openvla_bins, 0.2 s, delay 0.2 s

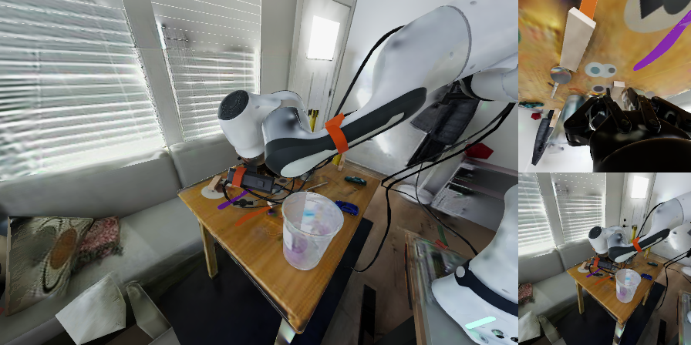R 33 13 603, 24 41 88, -91 -21 35, 42. Camera 371, 1 -84 -54

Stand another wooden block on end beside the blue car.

130 129 132 129 126 128 119
